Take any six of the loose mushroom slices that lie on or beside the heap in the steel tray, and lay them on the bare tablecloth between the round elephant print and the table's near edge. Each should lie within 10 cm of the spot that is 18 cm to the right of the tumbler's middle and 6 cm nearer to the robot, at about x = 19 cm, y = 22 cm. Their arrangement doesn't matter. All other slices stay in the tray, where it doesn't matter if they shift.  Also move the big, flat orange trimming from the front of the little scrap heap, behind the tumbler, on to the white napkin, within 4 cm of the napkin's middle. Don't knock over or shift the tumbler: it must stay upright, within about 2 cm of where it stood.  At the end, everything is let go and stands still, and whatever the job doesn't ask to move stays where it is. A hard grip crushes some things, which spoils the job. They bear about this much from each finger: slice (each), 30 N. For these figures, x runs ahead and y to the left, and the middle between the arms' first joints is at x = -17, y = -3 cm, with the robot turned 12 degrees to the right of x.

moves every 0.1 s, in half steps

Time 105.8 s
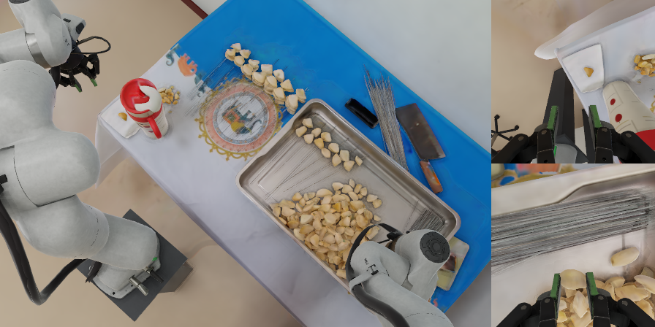C575 R595826267497600499421498438034e552680197 L380792386507598484592500539041e406676292

R506446494500498493500
R506468494
R505482492
R504486495
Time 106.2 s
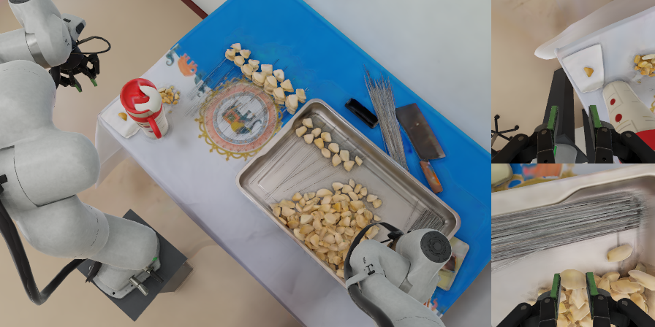C575 R595823266499600499422499438034e548678195 L380792386507598484592500539041e406676292

R506484498
R507484500
R504486499
R502492499
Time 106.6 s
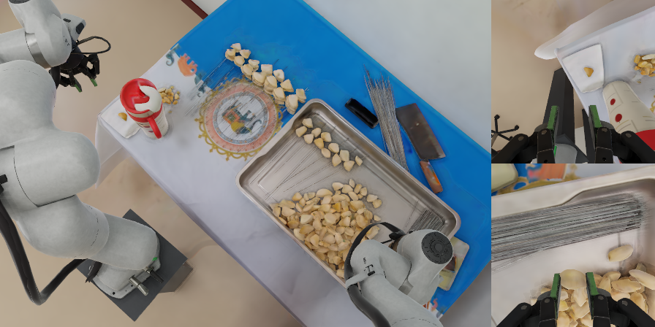C575 R596821266500600500422500438034e546678195 L380792386507598484592500539041e406676292

hold
hold
hold
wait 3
R477488513499490503500
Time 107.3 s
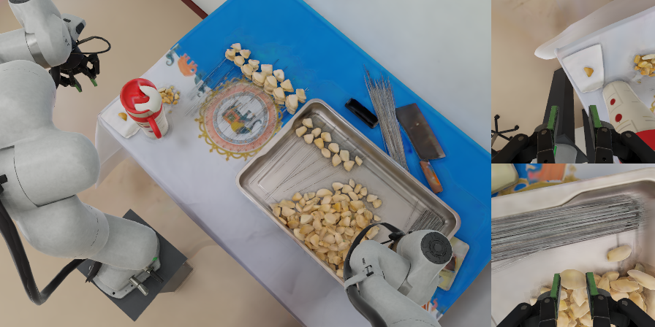C575 R595821266501600499422500437034e545677194 L380792386507598484592500539041e406676292

R456474524499480503500
R434472538500472500500
R424472545501466497500
R415480546501464497500
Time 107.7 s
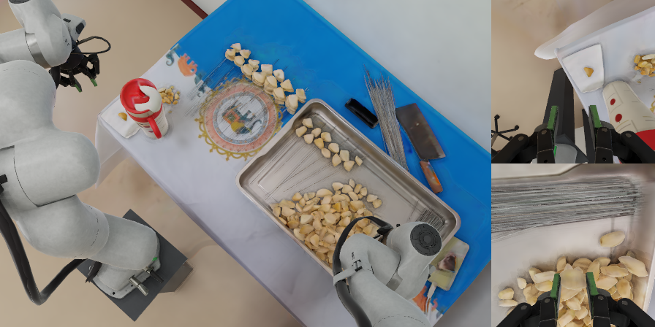C575 R587818271499600500431499428034e541677195 L380792386507598484592500539041e406676292

R411488543501464497500
R412494541500466500500
R415496541500466500500
R415498541500466500500
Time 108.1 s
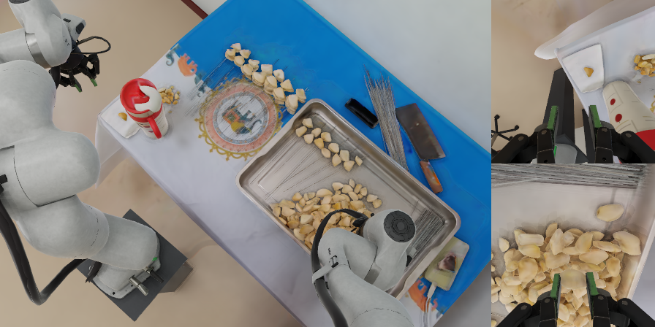C575 R573817277499600499445499417034e537677195 L380792386507598484592500539041e406676292

R416498543502466499500
R415498546502464499500
R415498548502464499500
R417498552502464499500
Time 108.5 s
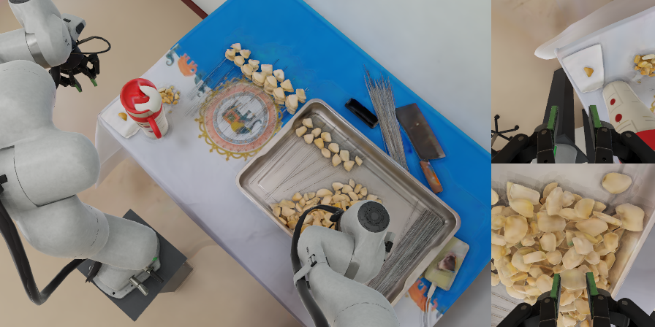C575 R560817282500600499460499408034e535677196 L380792386507598484592500539041e406676292

R417498556502464499500
R418498558500464500500
R418502561501464502500
R416502562501464502500
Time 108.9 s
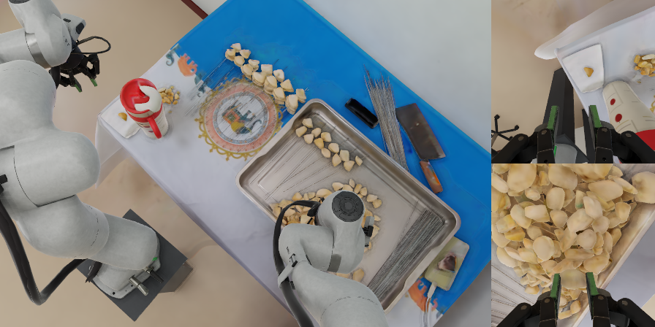C575 R547817288500600500476500403034e534677198 L380792386507598484592500539041e406676292

R416504562501464502500
R416504562499462503500
R413504561498464501500
R413506564499464503500
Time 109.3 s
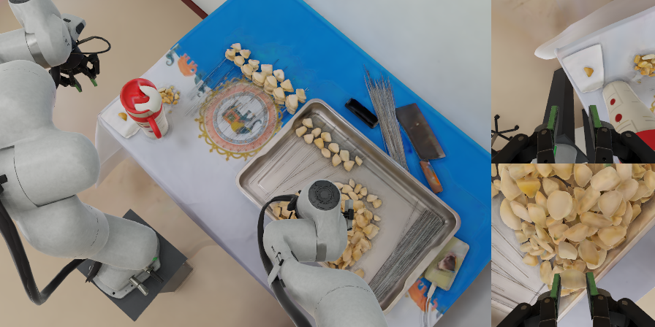C575 R535817294500600500494500400034e536678202 L380792386507598484592500539041e406676292

R413506564499464503500
R412506562499466503500
R412506562498466501500
R410508563500466500500
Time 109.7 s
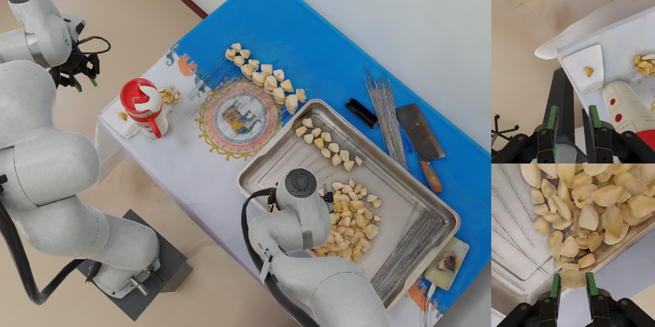C575 R522816300500600500512500401034e539681207 L380792386507598484592500539041e406676292

R411508565500466500500
R411510565501466502500
R413510564500466500500
R416512565500466500500
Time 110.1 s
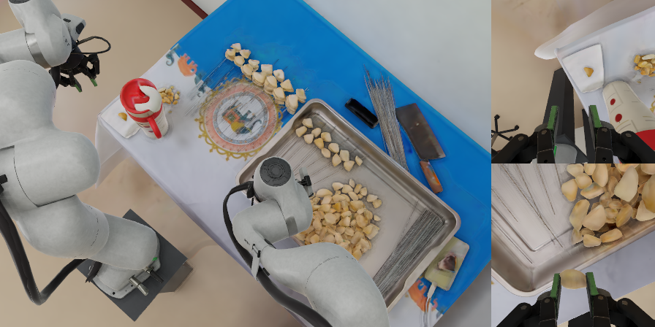C575 R509816307500600500529501404034e540684214 L380792386507598484592500539041e406676292

R417514566500466500500
R417514566500464500500
R418516565500464500500
R418518565500464500500
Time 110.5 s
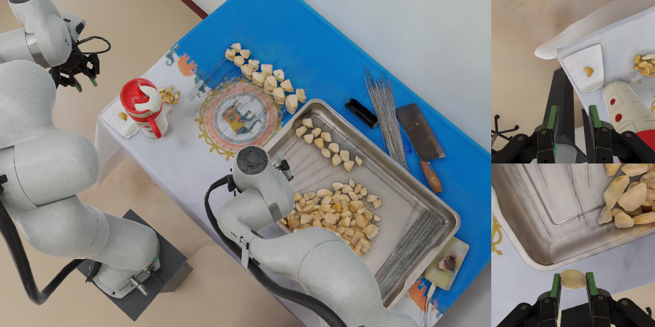C575 R496815313499600500545501411034e540688221 L380792386507598484592500539041e406676292

R419518567500466500500
R418520568499466498500
R418522568499464498500
R416528569501462497500
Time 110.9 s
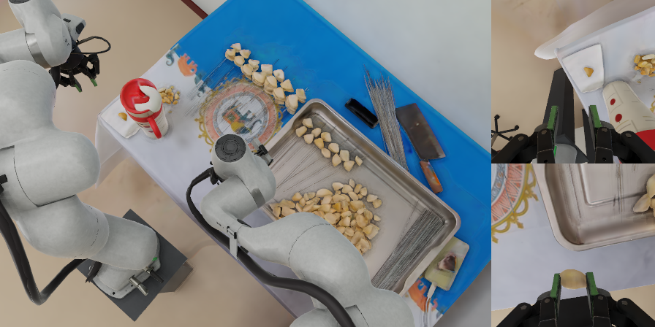C575 R483815319498600500561501420034e539694229 L380792386507598484592500539041e406676292

R418532568501462497500
R419540567501468497500
R419546567501474497500
R422558567501484497500
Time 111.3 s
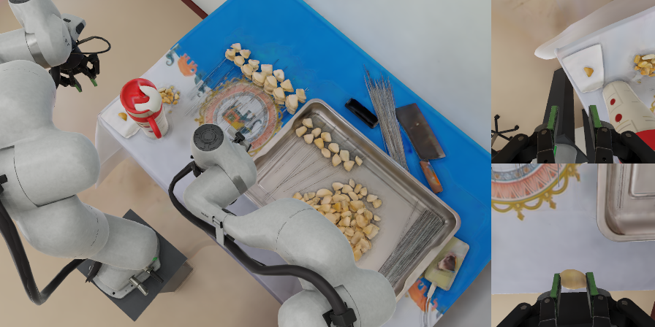C575 R470817325497600499572502431034e535701237 L380792386507598484592500539041e406676292

R426566565502492496500
R429576563501496494500
R437578558
R453568549501502494500
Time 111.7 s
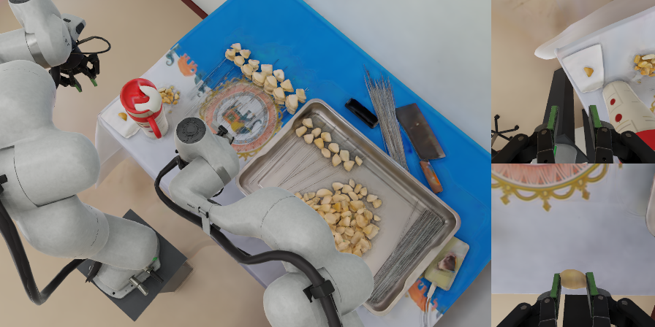C575 R460823331496600499575502434034e529710244 L380792386507598484592500539041e406676292

R465566545503502493500
R476562540503504493500
R481560536503504493500
R484556530503504493500
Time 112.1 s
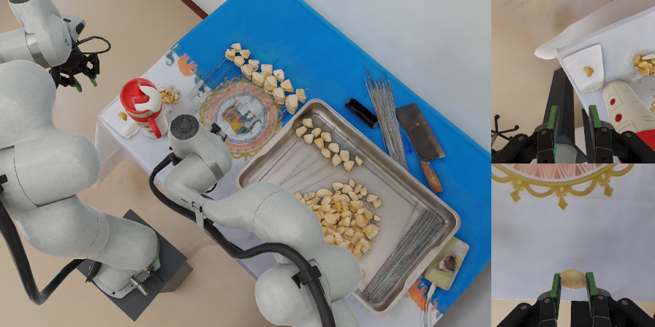C575 R455828334495600498575502434034e525716248 L380792386507598484592500539041e406676292

R489548527503504491500
R494546523503504491500
R499544520503504491500
R499546517503504491500
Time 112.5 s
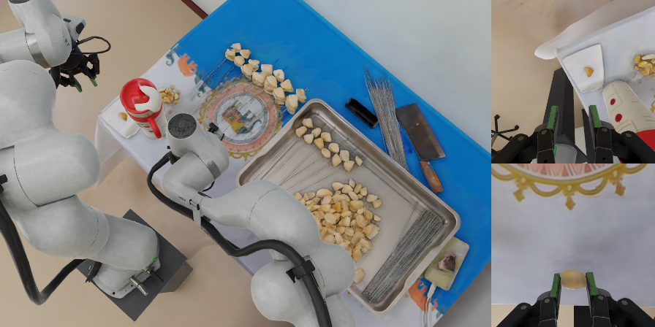C575 R453831335495600498575502434034e523719250 L380792386507598484592500539041e406676292

R501548516503504491500
R501548516505504492500
R501544516505504492500
R503538515506504491500
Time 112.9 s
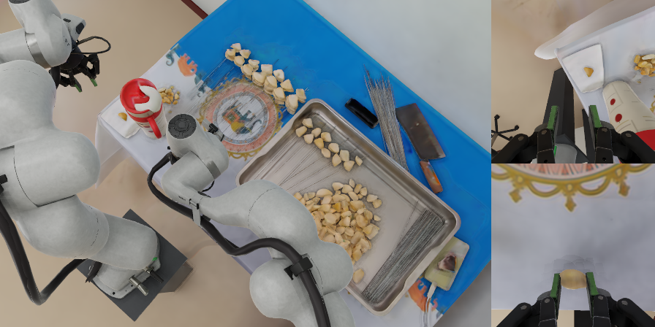C575 R453834335495600497575502434034e523721250 L380792386507598484592500539041e406676292

R501532516506504491500
R501530516506504491500
R501528516506504491500
R503530515506504491500
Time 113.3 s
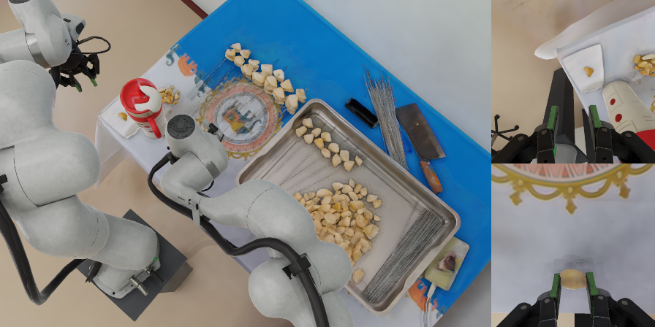C575 R453835336497600498575501434034e522722251 L380792386507598484592500539041e406676292

R500528512504502495500
R498520508
R497510507
R499500506
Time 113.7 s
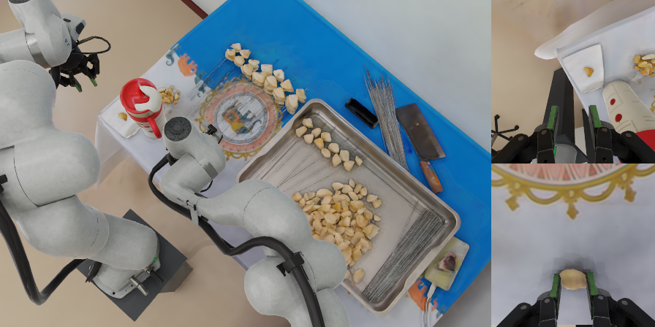C575 R453838337499600499574500433034e520724251 L380792386507598484592500539041e406676292

R499496503
R500496500
hold
R502498496
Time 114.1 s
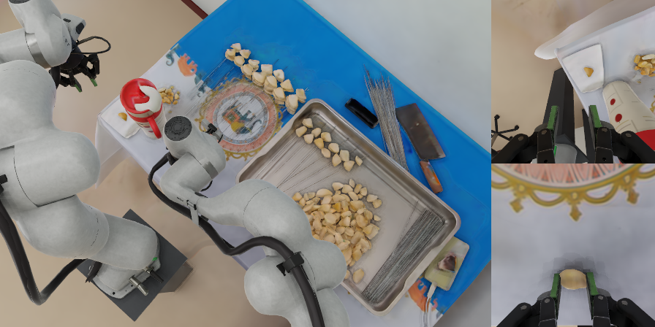C575 R453838338499600500574501433034e520724252 L380792386507598484592500539041e406676292

R502498496
R502498496
R502498496
R502498496
R502498496
R502498496
R502498496
R502498496
R502498496
R502498496
R502498496
R502498496
R501498497
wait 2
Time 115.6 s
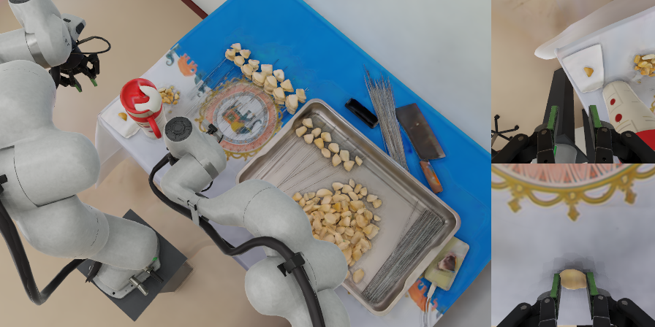C575 R453838337499600500574501433034e521724251 L380792386507598484592500539041e406676292

hold
hold
R500500500500500500512
R500498500500500500512
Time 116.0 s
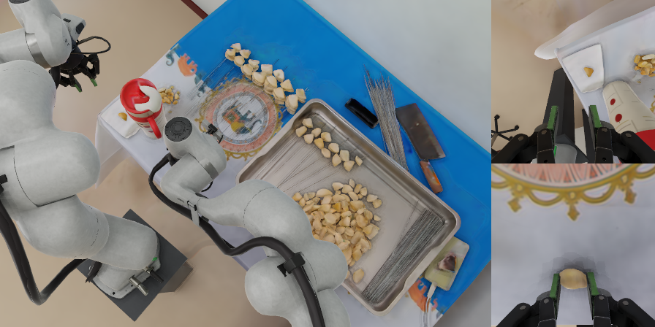C575 R453838337499600500574501433041e521723251 L380792386507598484592500539041e406676292

R503470498500502500510
R508442495
R526428481500512500500
R545424463497522499500
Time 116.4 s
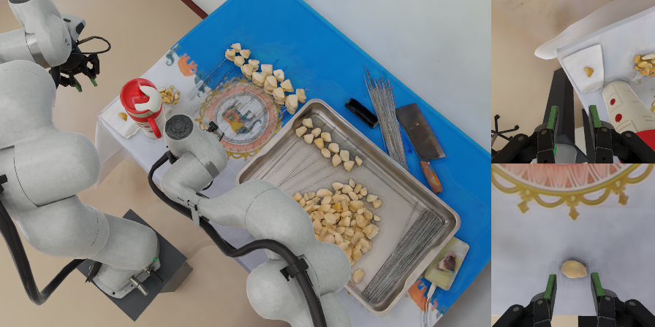C575 R454832338498600501573502432046e522719249 L380792386507598484592500539041e406676292

R564434449496528498500
R575446439496532498500
R579458434497534499500
R578466433497534499500
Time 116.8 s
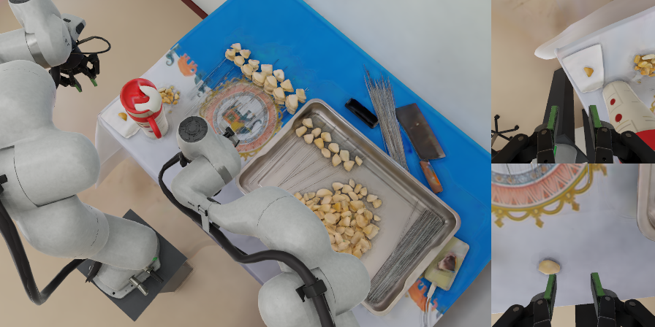C575 R465824332499600500563501422046e528708243 L380792386507598484592500539041e406676292

R578472430500536500500
R577476431500538500500
R575480432500538500500
R575482432500538500500
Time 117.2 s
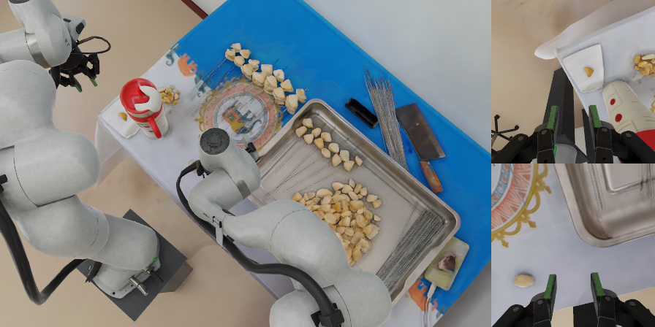C575 R478822323499600499549500413046e532698235 L380792386507598484592500539041e406676292

R573484436500538500500
R574486438502536499500
R573486440502536499500
R573486443502536499500
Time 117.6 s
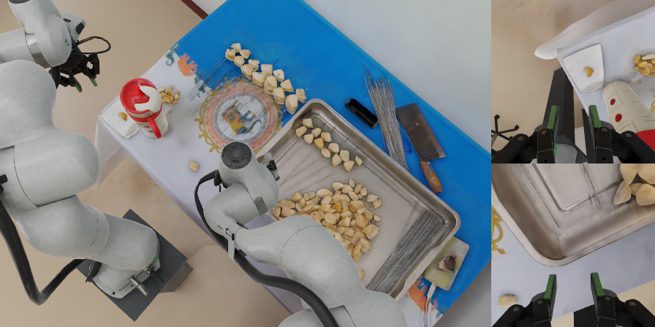C575 R490822314499600498533499406046e535691226 L380792386507598484592500539041e406676292

R572486446503536501500
R572484446504536499500
R570484447504534499500
R570484447503534498500
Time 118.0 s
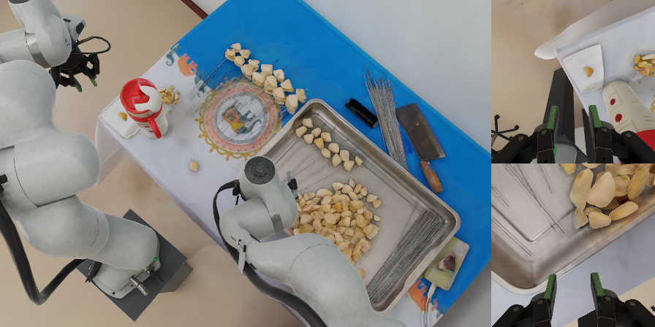C575 R503822305499600498517499401046e536686218 L380792386507598484592500539041e406676292

R570482450502534499500
R568482451502534499500
R568482454504534499500
R566484455504534499500
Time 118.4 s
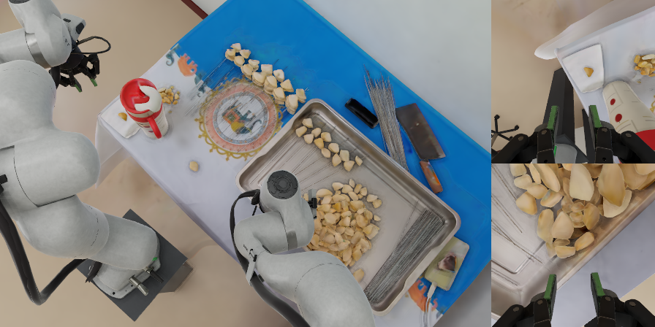C575 R514822298499600498502498400046e535682211 L380792386507598484592500539041e406676292

R566484455504534499500
R567484456504532499500
R567484456504532499500
R566484459503532498500
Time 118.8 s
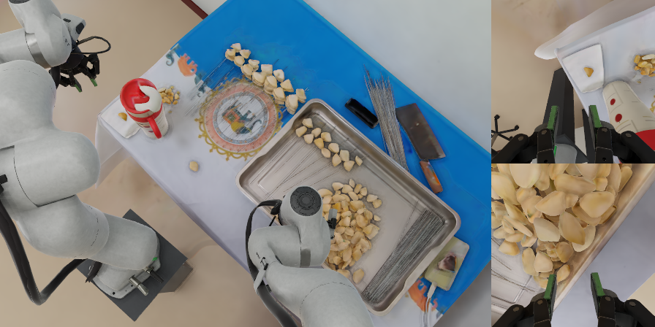C575 R528821288499600498482498402046e533678202 L380792386507598484592500539041e406676292

R566484459503530498500
R565484460503530501500
R566484462503530501500
R566484462503528501500
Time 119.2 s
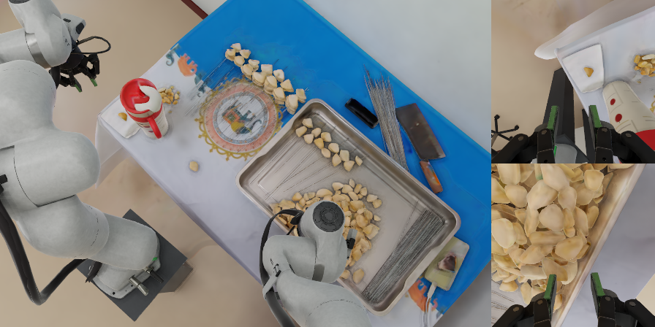C575 R540821280499600498465498406046e531676196 L380792386507598484592500539041e406676292

R567484464504528499500
R568486465504526499500
R568486465504526499500
R568486465503526501500
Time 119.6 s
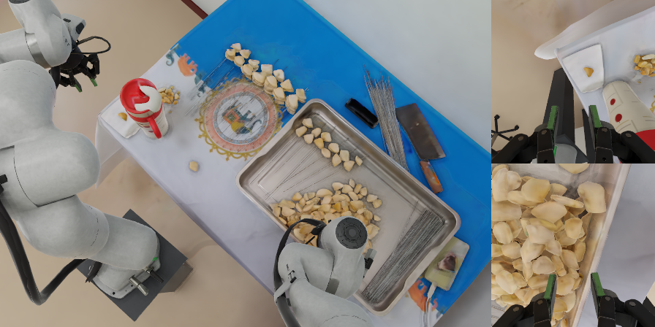C575 R552821271499600499450498414046e529675191 L380792386507598484592500539041e406676292

R569486467503526501500
R569486467503526501500
R570486469503528501500
R570488469503528501500
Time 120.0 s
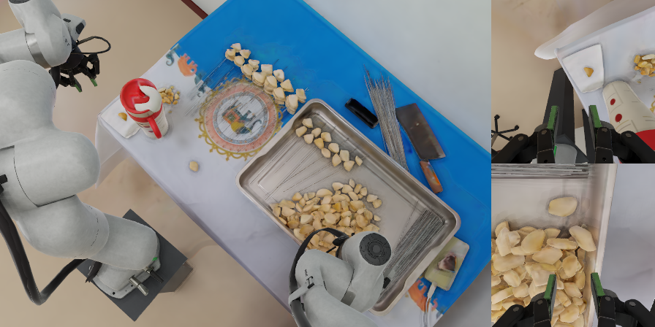C575 R563820263499600499437498423046e529675187 L380792386507598484592500539041e406676292

R571488470503528501500
R571488470503528501500
R549488487503518501500
R542498492502518499500
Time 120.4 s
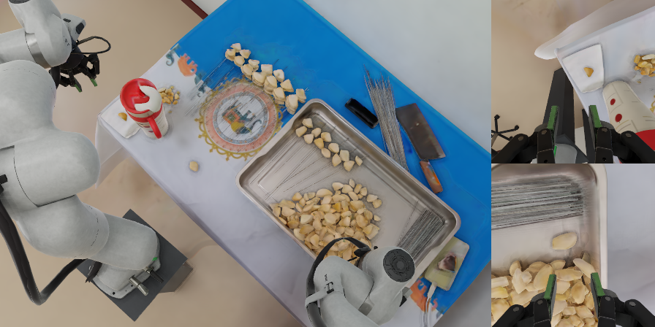C575 R574820256499600499426498432046e529675185 L380792386507598484592500539041e406676292

R537506498502516499500
R537512498502516499500
R528510503502512499500
R518520512
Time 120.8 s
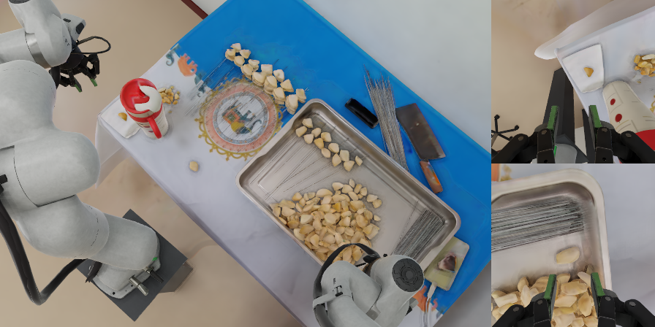C575 R579822252499600500421499439046e530675185 L380792386507598484592500539041e406676292

R510526520
R505528523
R506528524
R508526523
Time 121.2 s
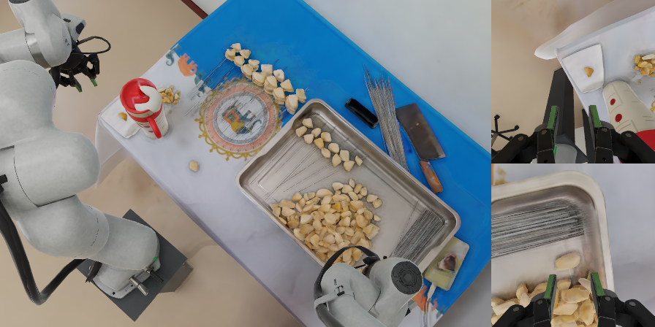C575 R579825251499600500420500440046e533675188 L380792386507598484592500539041e406676292

R508524523
R508524523
R508524523
R506518524
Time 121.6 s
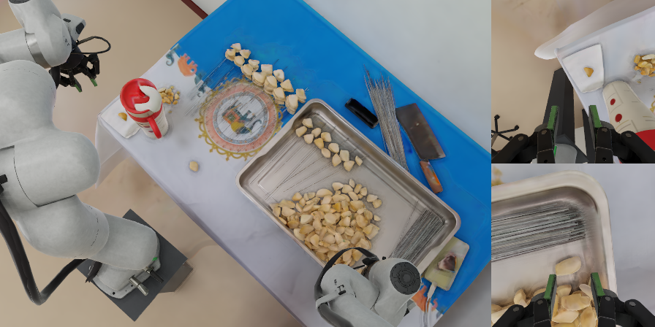C575 R579828251499600500420500440046e536675190 L380792386507598484592500539041e406676292

R506512524
R507506526
R507502526
R507502526
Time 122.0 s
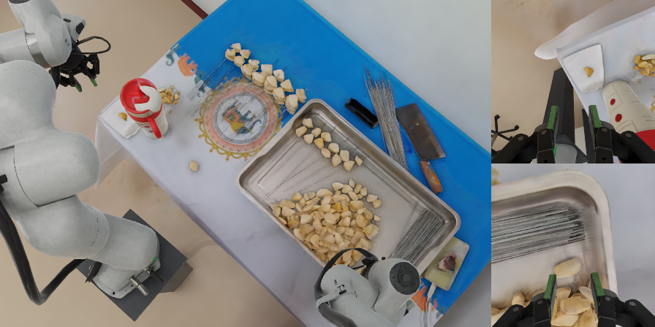C575 R579829251499600500420499440046e537676191 L380792386507598484592500539041e406676292

R507502526
R507502526
R505502523
R503502515
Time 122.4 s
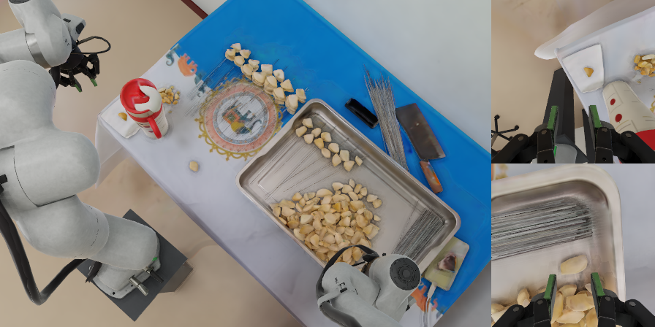C575 R580829254500600500421500439046e538676192 L380792386507598484592500539041e406676292

R498502508
hold
R496498498
R495496496
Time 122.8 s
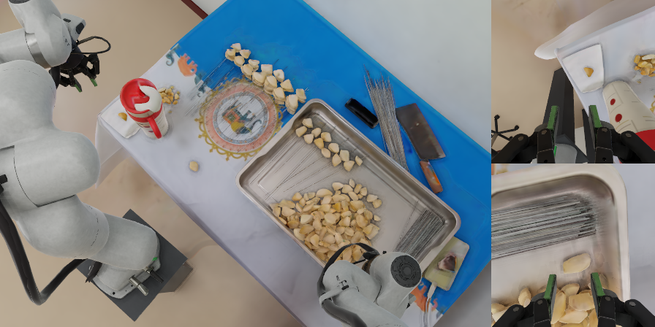C575 R580830255499600500421500439046e540676193 L380792386507598484592500539041e406676292

R497496495
R497496495
R497496495
R497496495
R497496495
R497496495
R498496497
R498496497
R498498497
